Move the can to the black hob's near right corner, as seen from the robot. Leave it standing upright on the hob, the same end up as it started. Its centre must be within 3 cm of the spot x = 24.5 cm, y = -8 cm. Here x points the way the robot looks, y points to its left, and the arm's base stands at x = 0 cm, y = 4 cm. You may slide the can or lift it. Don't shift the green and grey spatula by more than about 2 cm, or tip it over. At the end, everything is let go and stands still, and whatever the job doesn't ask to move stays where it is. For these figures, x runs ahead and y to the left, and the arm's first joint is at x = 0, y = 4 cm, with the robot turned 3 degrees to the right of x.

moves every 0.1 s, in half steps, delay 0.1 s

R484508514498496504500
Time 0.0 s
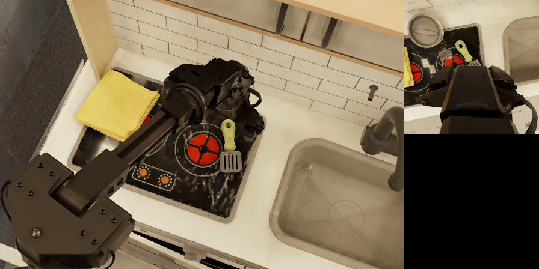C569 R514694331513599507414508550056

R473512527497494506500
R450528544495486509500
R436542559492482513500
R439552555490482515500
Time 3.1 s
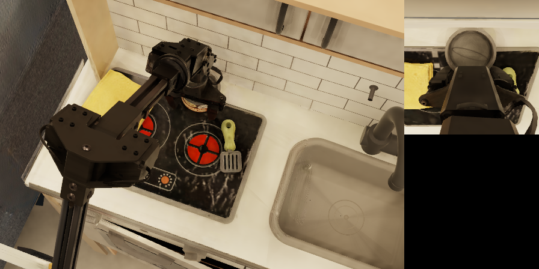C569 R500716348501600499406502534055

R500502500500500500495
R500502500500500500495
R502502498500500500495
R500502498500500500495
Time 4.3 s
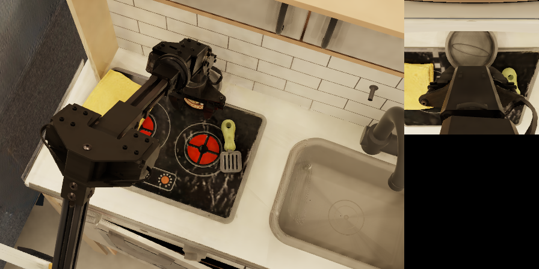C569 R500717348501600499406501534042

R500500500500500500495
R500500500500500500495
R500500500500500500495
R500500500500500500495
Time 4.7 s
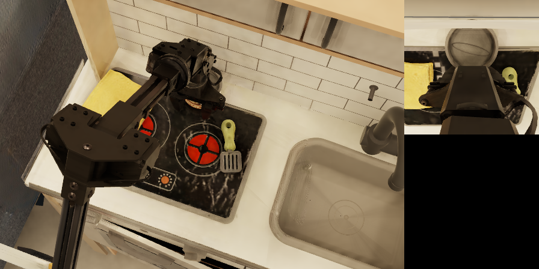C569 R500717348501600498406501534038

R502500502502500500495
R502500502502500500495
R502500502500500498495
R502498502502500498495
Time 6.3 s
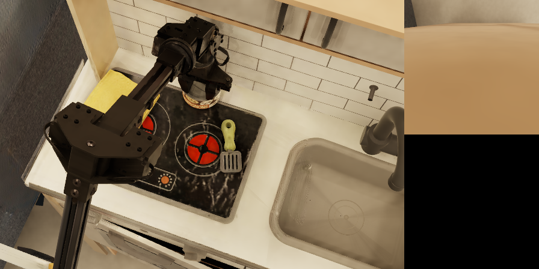C569 R502712354501600500406501535031

R496510487
R493508479
R490504470
R486504464
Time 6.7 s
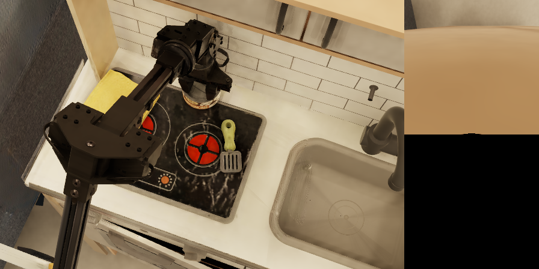C569 R502712353502600503406501535031

R486506464494500503500
R491506473
R493504475
R491506475
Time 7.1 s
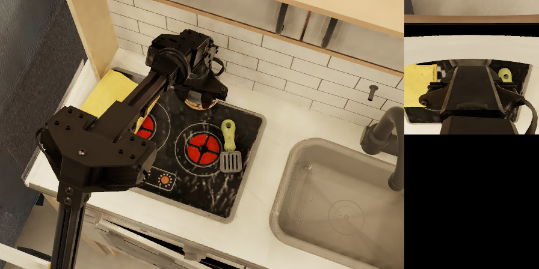C569 R501712350502600502406501534031

R492504471
R489504472
R490504470
R493504475
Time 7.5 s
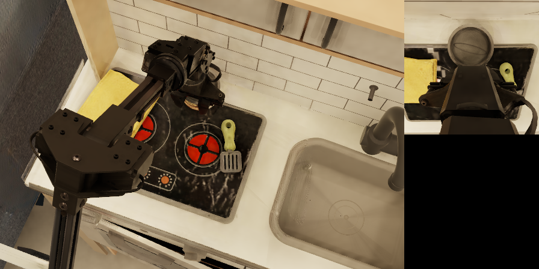C569 R499712347502600502406501534031

R496504481
R498506486
R496506487
R497504488
R497504488
R497504490
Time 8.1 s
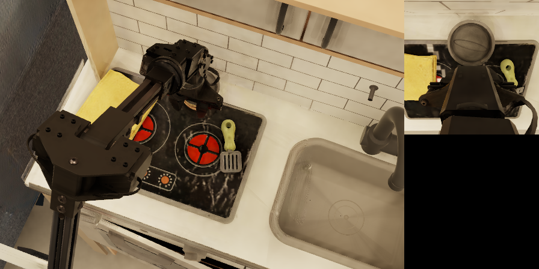C569 R499712346502600502406501534031

R499504492
R501502494
R500502496
hold
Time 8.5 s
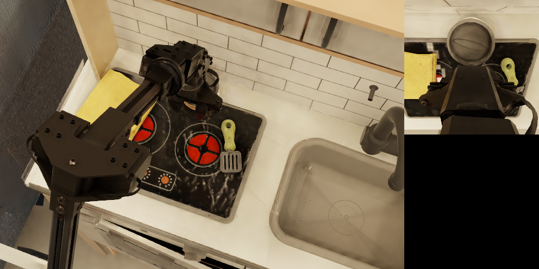C569 R499712345502600501406501534031

hold
R504498502
R503496504
R501496504
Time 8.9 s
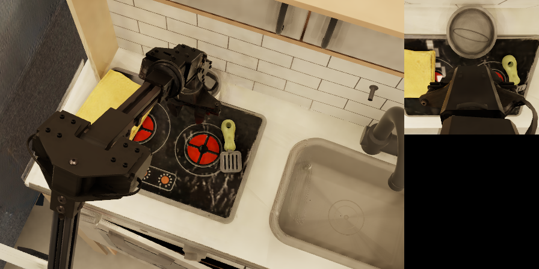C569 R498713344501600500406501534031

R501498504
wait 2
R503486508
R504472513
R513478540
R519488557
R513498544
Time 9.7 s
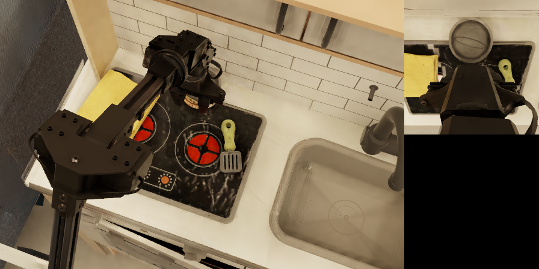C569 R500709349501600500406501534031

R503516525
R503520523
R500520516
R497522508
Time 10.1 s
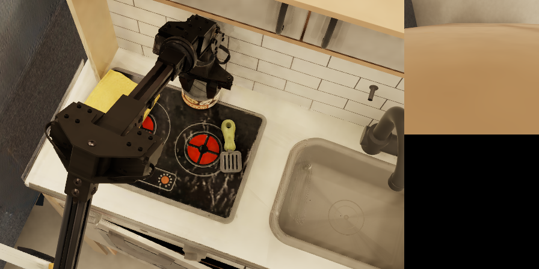C569 R503711354501600500406501534031

R496516503
R496516501
R493516493
R492514487
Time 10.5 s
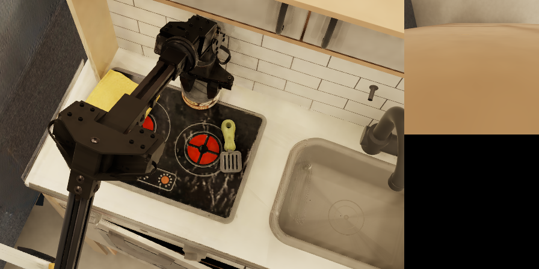C569 R503712355501600500406501534031

R490512487
R488510484
R487512478
R485512476
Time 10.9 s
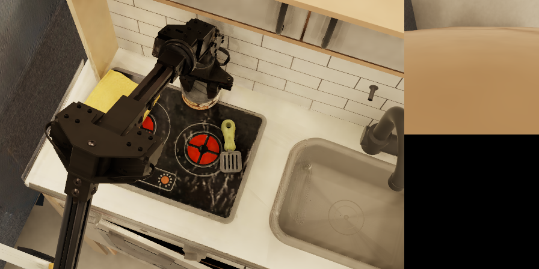C569 R503712354502600503406501534031

R485512476
R486512480
R490512485
R489512489
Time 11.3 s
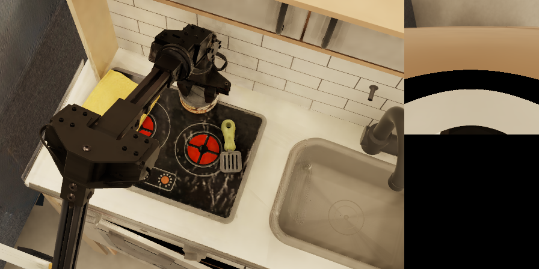C569 R502712352503600504406501534031

R489512491
R489512491
R491512489
R493512491
R495508493
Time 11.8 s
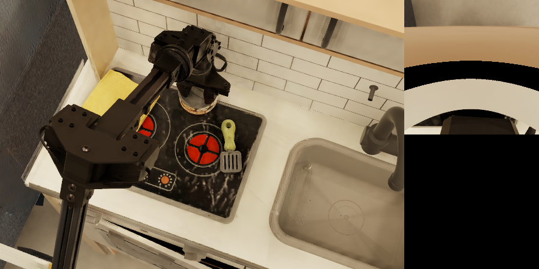C569 R502712352502600503406501534031

R497508494
R497508496
R497506496
R497506496
R499504496
R499504496
R499504496
R499504496
R499504496
R498504498
R498504498
R499504496
R500504498
R500504498
hold
R498502498
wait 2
R495502479
R489502456
R485500440
R486500434
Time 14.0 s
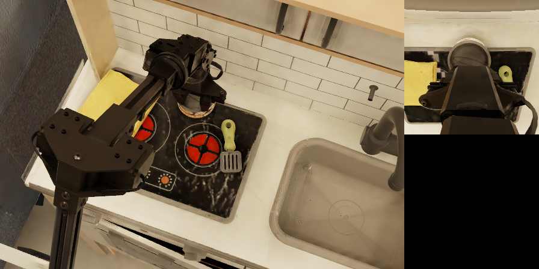C569 R500712348503600504406501534031

R491498426
R495498425
R501500424
R512494433
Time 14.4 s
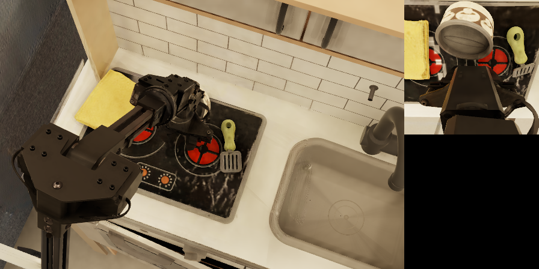C569 R494717329497600496406499533031

R527476457513502492500
R533470458513502492500
R543472463513504492500
R550472472513506492500
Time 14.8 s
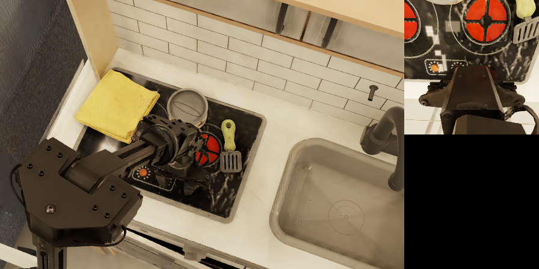C569 R494719315495600493405498533031

R548474486513506492500
R549474496513504490500
R550476502511502489500
R548478504511504491500
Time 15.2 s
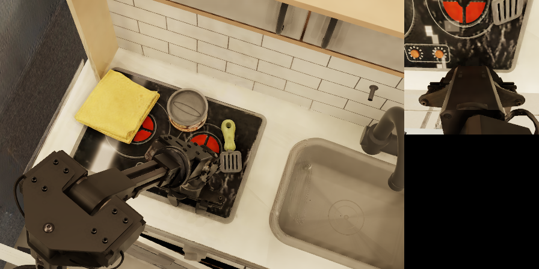C569 R498718308495600494406498533031

R544478505511504491500
R541476509511502489500
R541478513509502489500
R542476515509502489500
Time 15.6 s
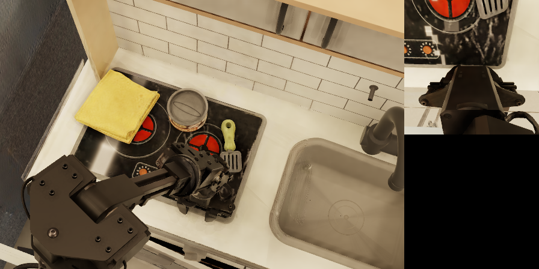C569 R502718305495600494406497533031

R542476515511500489500
R542478517511500489500
R538478519509502489500
R534478520509502489500
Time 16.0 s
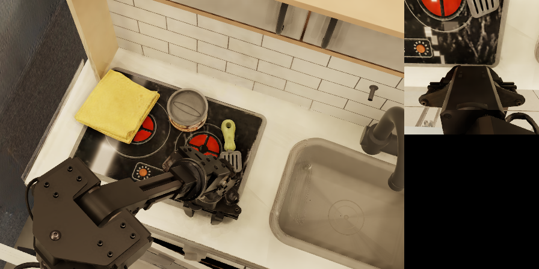C569 R504718304496600495406498534031

R530478522509502489500
R530478522509502489500
R528478522509502491500
R528476522511502491500
R519484512507500493500
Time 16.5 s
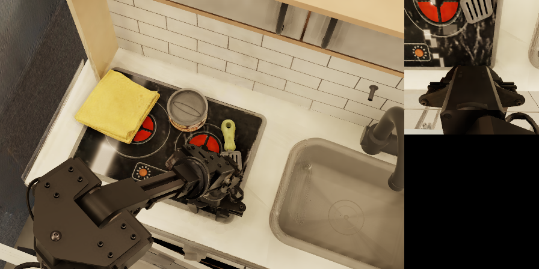C569 R506717306498600497406499534031

R511490507505500495500
R507492507
R505494505
R504498502
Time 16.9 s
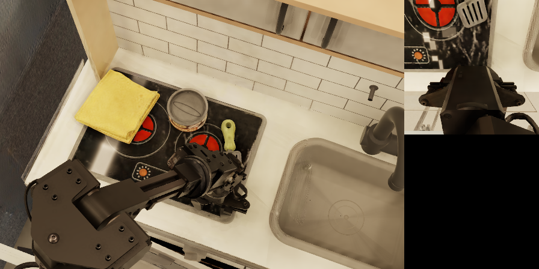C569 R507716307499600498406500534031

hold
hold
R499478510502498498513
R497456522506498497513
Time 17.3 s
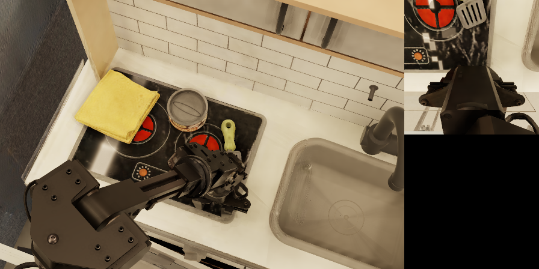C569 R507715307499600499406500534033

R492454567515496496508
R485466607519496494500
R472484628517490494500
R462496630515488496500
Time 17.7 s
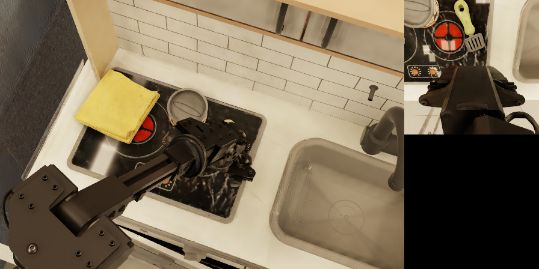C569 R509706320506599510406502533043

R460510630514488498500
R458518628514490498500
R461524618512492497500
R461528606510490499500
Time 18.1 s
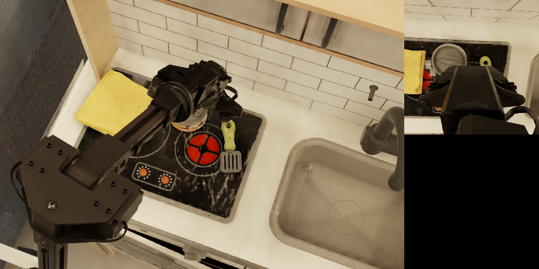C569 R506705344509597522405502530043

R466532576506492499500
R474534551504494500500
R479528526
R487518508
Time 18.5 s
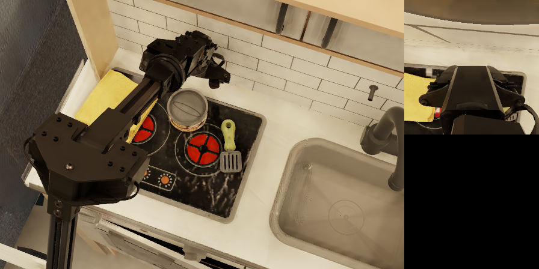C569 R502708358510596528404502527043

R488512503
R489510505
R490510503
R488510503
R490508503
R492504501
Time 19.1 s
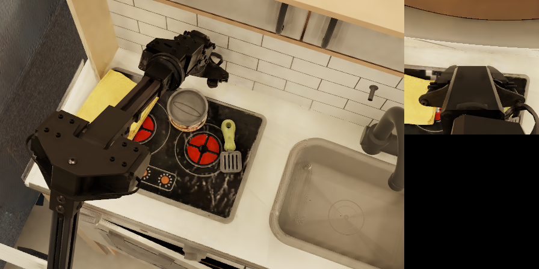C569 R502709358509596528403502526043

R496502500
hold
hold
R500522498
R498542498
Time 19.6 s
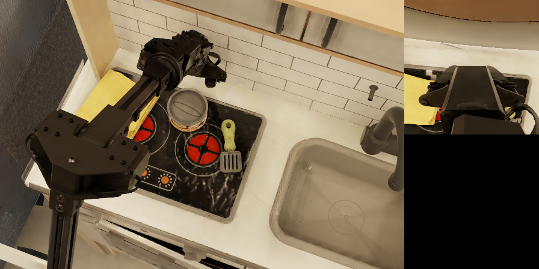C569 R501710359509595528403502526043

R495542489
R495536479
R486520466494490501500
R483506460490482501500
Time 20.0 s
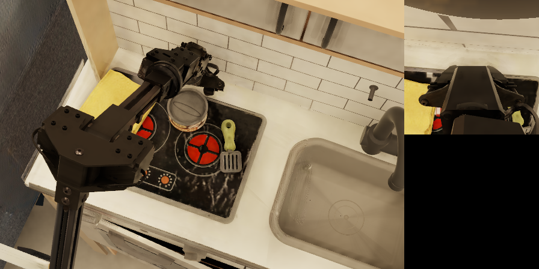C569 R500717357509596528404501526043

R482500449484474502500
R484494448481472504500
R489492444479472504500
R491492442480472502500
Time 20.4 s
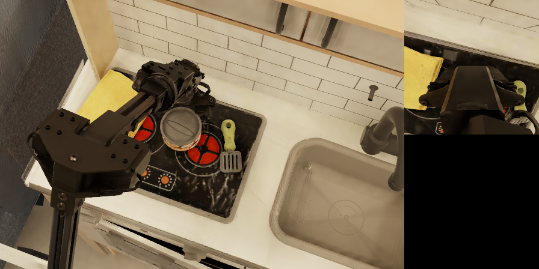C569 R495719348502598517400500508043

R497492445482472498500
R501492446482472498500
R505492446484470498500
R507492446486468498500
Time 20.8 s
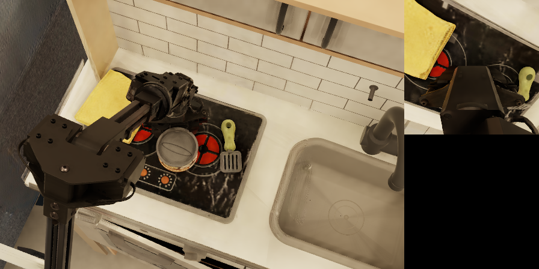C569 R492719338499600505401499488043

R510492451492468497500
R512494451496468498500
R514492455500466498500
R515492460500466498500
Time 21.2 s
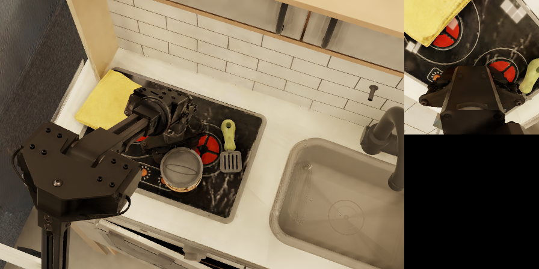C569 R492719329498600499407498464043

R517492462500470498500
R519494464500468498500
R520494466500468498500
R520494466500470498500
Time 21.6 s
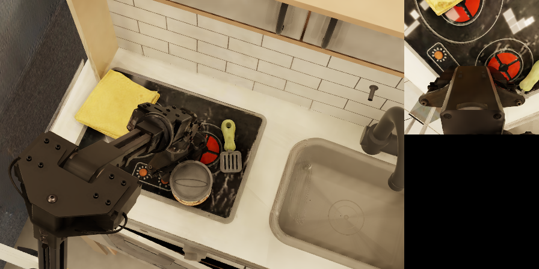C569 R494719322498600499421498439044

R517494478502482498500
R516494482500484498500
R516494482500480498500
R517496480500482498500
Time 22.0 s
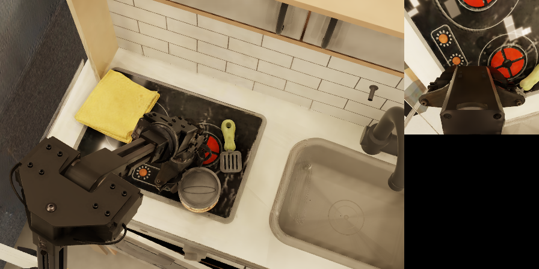C569 R495719319498600499430498429044

R514494484500490498500
R516494486500492498500
R518494484500490500500
R520494484500488498500
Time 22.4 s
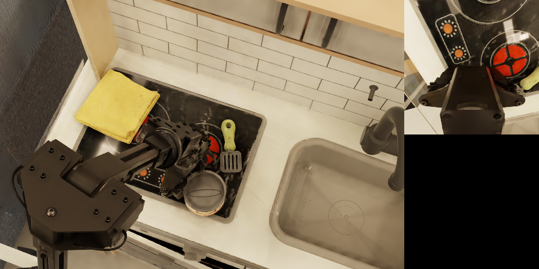C569 R497719317499600499438498421044

R516496486500494498500
R511496491
R509496493
R507496493
